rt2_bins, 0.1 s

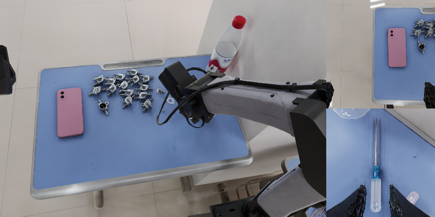R 323 -176 38, 40 -48 -78, -76 -65 1, 27. L 278 279 309, 48 2 -88, 0 -100 -2, 94. Camera 32 56 634, 43 -16 -89, -18 -98 9

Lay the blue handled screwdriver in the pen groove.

0 128 128 128 128 128 128 180 128 128 128 128 128 128 0
